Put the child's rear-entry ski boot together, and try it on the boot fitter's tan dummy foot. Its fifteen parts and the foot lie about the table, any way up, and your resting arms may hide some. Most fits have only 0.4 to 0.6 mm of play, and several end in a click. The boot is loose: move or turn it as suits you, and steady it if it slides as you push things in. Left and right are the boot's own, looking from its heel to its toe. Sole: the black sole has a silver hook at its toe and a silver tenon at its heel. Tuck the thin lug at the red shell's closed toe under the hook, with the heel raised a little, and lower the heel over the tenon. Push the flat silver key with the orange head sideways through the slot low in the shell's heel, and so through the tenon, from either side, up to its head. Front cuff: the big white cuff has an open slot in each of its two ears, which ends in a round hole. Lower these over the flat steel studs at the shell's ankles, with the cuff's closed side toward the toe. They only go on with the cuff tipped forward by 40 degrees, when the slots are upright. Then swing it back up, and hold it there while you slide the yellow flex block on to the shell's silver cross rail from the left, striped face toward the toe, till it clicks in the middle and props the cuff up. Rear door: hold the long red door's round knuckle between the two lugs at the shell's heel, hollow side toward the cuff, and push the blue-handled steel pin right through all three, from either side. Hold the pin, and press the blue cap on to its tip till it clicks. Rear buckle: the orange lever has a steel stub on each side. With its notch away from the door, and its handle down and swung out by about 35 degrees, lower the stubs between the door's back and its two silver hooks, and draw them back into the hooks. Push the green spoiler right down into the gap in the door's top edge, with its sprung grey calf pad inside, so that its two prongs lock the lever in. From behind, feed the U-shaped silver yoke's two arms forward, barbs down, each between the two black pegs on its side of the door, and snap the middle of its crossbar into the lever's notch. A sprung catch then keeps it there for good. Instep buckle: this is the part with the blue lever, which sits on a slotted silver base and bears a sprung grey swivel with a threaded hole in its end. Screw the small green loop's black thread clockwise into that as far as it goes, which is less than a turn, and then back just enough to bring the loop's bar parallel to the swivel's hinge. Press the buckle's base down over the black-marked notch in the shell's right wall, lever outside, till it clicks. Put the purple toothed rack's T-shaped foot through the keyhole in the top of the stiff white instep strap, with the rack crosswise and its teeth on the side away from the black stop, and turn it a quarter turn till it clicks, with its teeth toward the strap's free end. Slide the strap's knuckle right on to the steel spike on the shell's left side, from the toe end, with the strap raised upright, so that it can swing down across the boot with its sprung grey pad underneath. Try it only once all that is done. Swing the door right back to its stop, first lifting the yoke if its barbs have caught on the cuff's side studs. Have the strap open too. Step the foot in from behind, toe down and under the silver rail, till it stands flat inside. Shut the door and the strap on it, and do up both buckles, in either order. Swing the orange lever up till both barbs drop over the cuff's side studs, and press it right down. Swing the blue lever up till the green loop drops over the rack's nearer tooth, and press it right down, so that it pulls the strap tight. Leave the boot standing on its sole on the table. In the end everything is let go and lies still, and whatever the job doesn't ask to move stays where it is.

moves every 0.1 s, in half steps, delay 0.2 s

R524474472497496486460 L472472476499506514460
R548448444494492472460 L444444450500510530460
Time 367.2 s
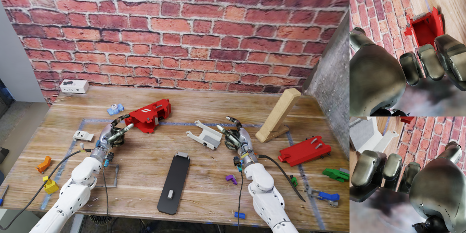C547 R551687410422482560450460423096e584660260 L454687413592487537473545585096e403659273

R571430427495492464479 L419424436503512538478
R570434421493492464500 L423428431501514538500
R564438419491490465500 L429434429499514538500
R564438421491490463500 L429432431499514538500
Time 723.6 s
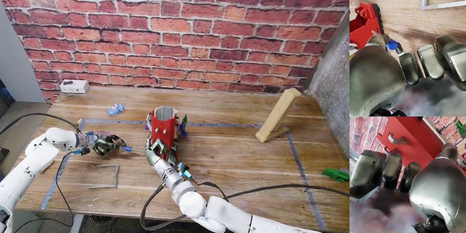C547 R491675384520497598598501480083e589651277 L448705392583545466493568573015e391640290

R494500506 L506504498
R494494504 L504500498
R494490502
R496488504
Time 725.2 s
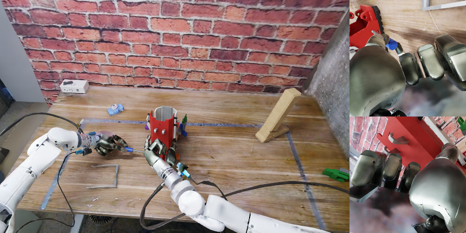C547 R490675385519496598598501481083e588651278 L449706391582545465493568573015e391641290

R502508504
R503518508
R502518506
R500518502
R498518500
R498522500
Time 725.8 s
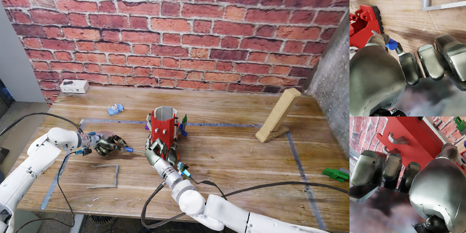C547 R490677386520496598598501481083e587651278 L449706391582545465493568573015e391641290

R498524498
R498522498
R500524498e498496506
R500518498e501494508
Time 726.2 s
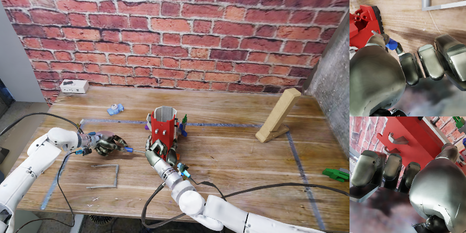C547 R490681387519496598598501481083e586651279 L449706391582545465493568573015e391641290

R500508500
R500502500
hold
hold
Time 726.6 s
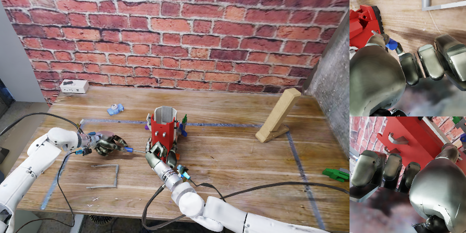C547 R490682386519496598598501481083e586651279 L449706391582545465493568573015e392641290

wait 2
L512508493496504494490
R500502498 L521516484489506489490
L529520484489506489490
L527514488491506491490
L523508490493506492490
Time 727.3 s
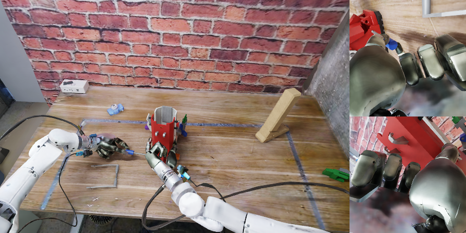C547 R490682386519496598598501481083e586651279 L452709388583538459500573568015e394642292

L514504497498502494490
L514502499498502496490
L516502497
Re503492508 L518502497498502498490
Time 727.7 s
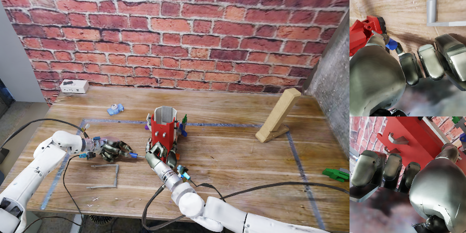C547 R490682386519496598598501481083e586651279 L454710387583535457503575566015e396643294

Re503492510 L518502497498502496490
L520504495
R502496504 L514502497
R502496504 L510500499
